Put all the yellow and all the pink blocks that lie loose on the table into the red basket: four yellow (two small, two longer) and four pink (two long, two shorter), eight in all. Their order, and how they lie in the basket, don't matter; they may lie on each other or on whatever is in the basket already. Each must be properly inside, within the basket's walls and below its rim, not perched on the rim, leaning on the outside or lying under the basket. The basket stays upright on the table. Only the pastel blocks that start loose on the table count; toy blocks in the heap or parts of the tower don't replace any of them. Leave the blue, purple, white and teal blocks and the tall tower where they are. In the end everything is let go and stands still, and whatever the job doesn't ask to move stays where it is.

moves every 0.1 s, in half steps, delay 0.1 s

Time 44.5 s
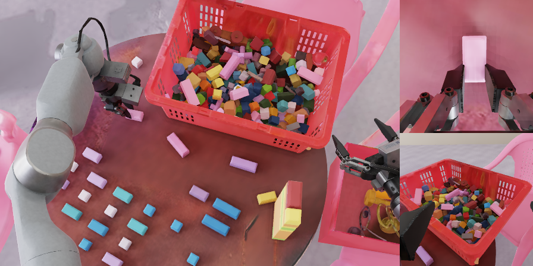C567 R580722351463525590593501538099e610735199 L453802391525597494477500403022e430691313

hold
L494486499
L488472500
L478432501
L472402498
L480376501501496496490
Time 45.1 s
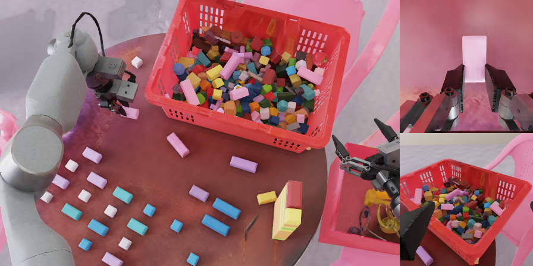C567 R580722351463525590593501538099e610735199 L448790391525597494478499403022e425684311

L494370499499492492490
L522368501498486488490
L542372506498482486490
L576390507500482484490e480458485
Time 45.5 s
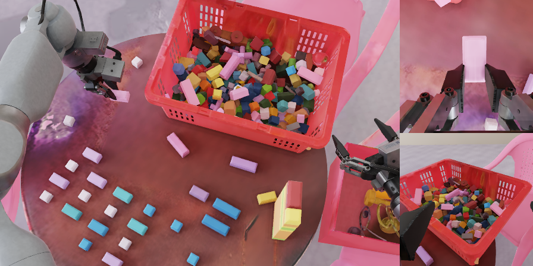C567 R580722351463525590593501538099e610735199 L450765391532595495488499401022e417670308

L594406509501480482490e488468488
L618430509501482482490
L628448510500482484490
L638468509500482484490
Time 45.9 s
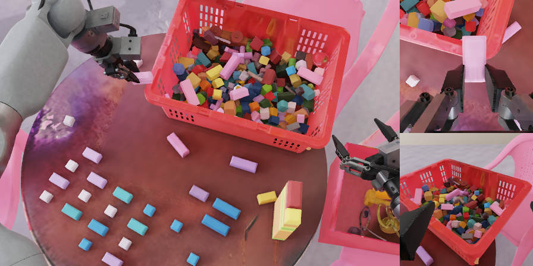C567 R580722351463525590593501538099e610735199 L471750394543590502504500400022e416665306

L638478509502482484490
L638490507502482484490
L641500506500482484490e522536517
L639514504502482486490e529546520
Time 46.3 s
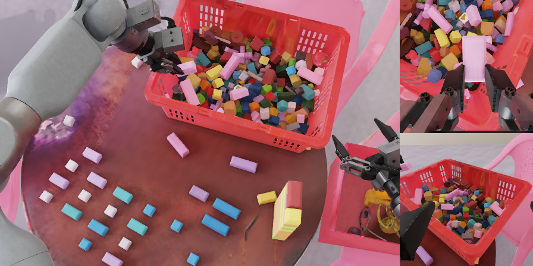C567 R580722351463525590593501538099e610735199 L498747397552585510519500402022e420667309

L639520506502482486490
L629544502502486488490
L620564505502486488490
L596590504501486490490
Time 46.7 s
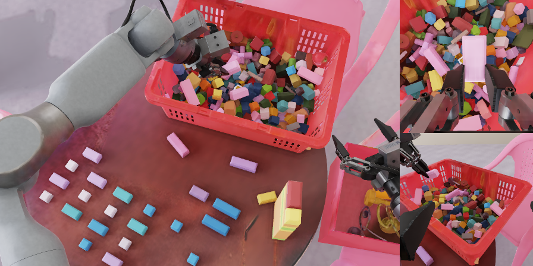C567 R580722351463525590593501538099e610735199 L523755399557580519531501405022e428678313

L584602504501488492490
L564600505501492494490
L554592506501494496490
L537574511
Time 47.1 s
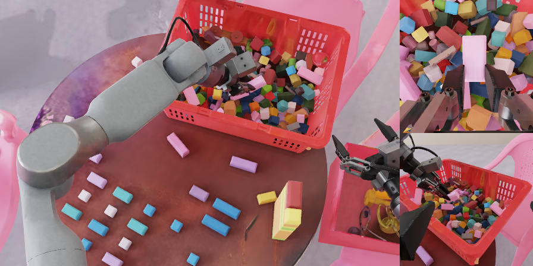C567 R580722351463525590593501538099e610735199 L538775399559577523537500407022e438691315

L527562508
L515538510
L507524509
L503510507500498498518
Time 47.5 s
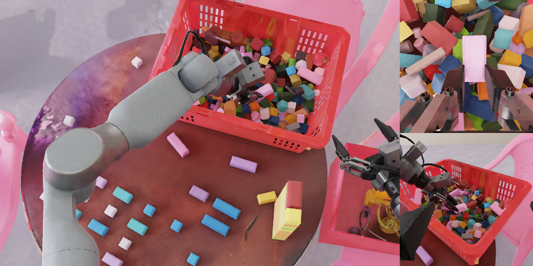C567 R580722351463525590593501538099e610735199 L543784400559577524537500407022e444697315

L501504504500498498518
L499502504500498500516
L499498504500500500505
hold
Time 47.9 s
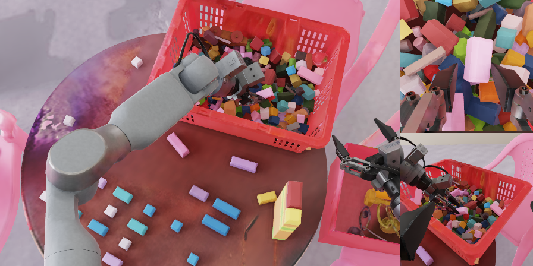C567 R580722351463525590593501538099e610735199 L543785400559577524538500407039e445698315

hold
hold
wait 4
L499484494
L499470490
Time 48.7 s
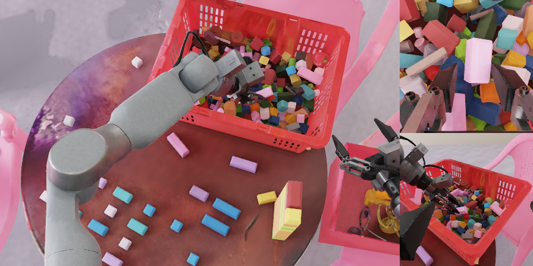C567 R580722351463525590593501538099e610735199 L543784400559577524538500407039e443696315

L498432469
L501404450
L501390419502506498500
L505396396501510496500
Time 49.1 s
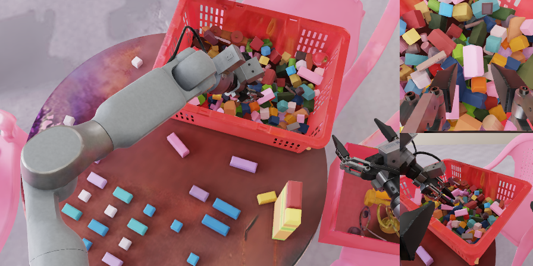C567 R580722351463525590593501538099e610735199 L540767393559577525539501408039e432689313

L500420371501512496500
L497434362500512498500e420456466
L499466352500514498500e432462468
L500488359502512500500
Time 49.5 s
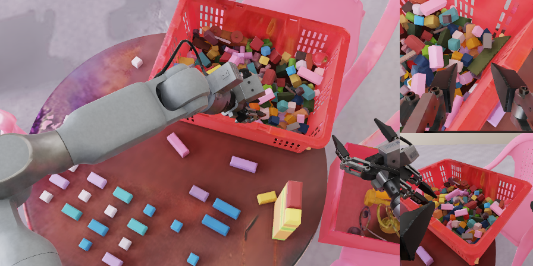C567 R580722351463525590593501538099e610735199 L539754369562575522533501406039e417684308

L504532375498510500496
L515558395498510500500
L515596419498510502500e508516503
L518614430498510502500e523520511
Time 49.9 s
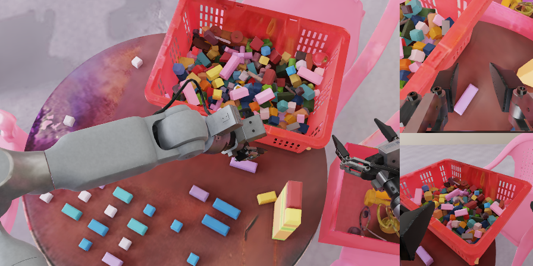C567 R580722351463525590593501538099e610735199 L541764349563575518527500404036e412686305

L511620435497506504500
L510616431498504502500
L507594434
L505572436498504502500
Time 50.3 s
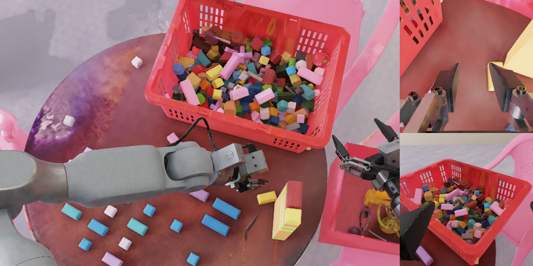C567 R580722351463525590593501538099e610735199 L542787337563576516524500403036e415692305

L504542456e508514501
L503526468
L500510486
L501502494
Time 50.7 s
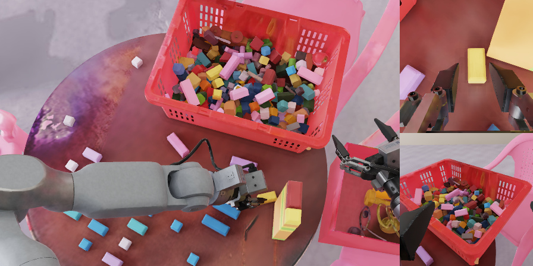C567 R580722351463525590593501538099e610735199 L543792331562577515523500403036e417696305

L501502496
L501502496
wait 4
L502514498
L506530499500498500500
L508542501
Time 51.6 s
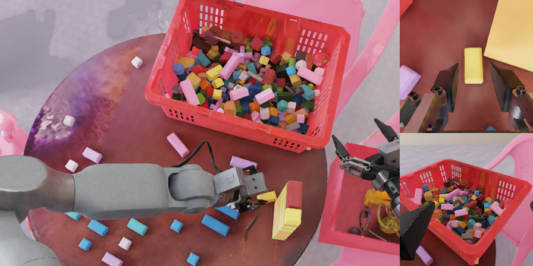C567 R580722351463525590593501538099e610735199 L544795330563577515523500403036e418698305

L507542505
L503530507
L499518506
L499508506500498500464
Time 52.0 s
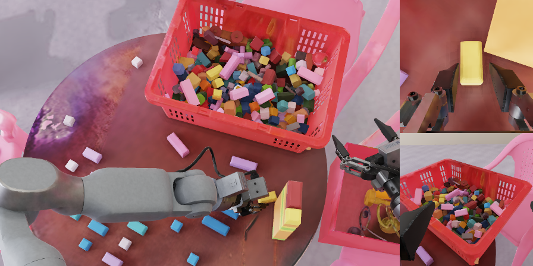C567 R580722351463525590593501538099e610735199 L545801330562577515524500403036e420701306

L501504504500500500464
L502502502500500500475
L500502502500500500478
L498502502500500500478
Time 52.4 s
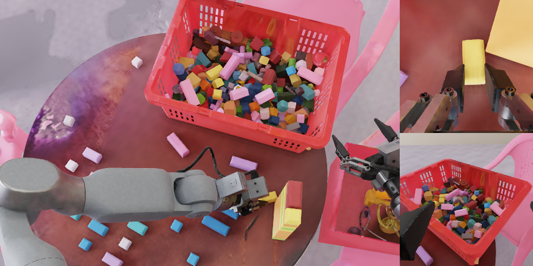C567 R580722351463525590593501538099e610735199 L545801331563576515523500403022e420701306

L498502502500500500478
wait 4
L499484504
L499468508
L501422518
L507386523501498496490
L511360538505494491490
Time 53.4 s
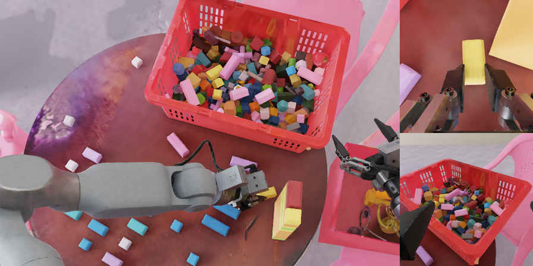C567 R580722351463525590593501538099e610735199 L544789334562577516525499403022e417696305

L509358540506490487490
L506360555506484483490
L505366567507480481490
L503392589508480483490
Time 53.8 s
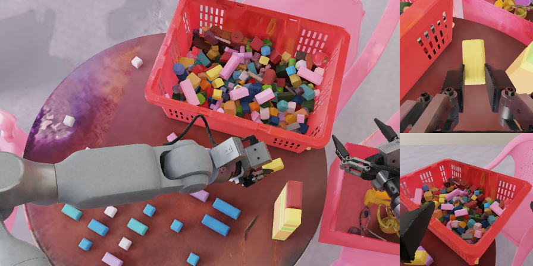C567 R580722351463525590593501538099e610735199 L545763346568569526536499407022e412688304

L505412606508480485490
L502454630506478489490e522488515
L502484642505476493490e539500524
L498526643502476498490
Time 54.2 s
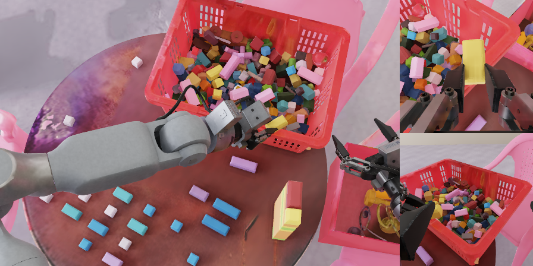C567 R580722351463525590593501538099e610735199 L545752369568562538549500413022e415687306

L500546641500474500490
L499566635500476502490
L498576631500476502490
L494582612497482504490
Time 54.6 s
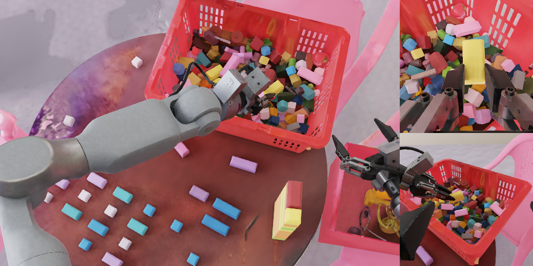C567 R580722351463525590593501538099e610735199 L546764395561563549562500422022e428692311

L494580596497486504490
L493566576500490502490e562546505
L494558558500494502490e551546499
L495538536
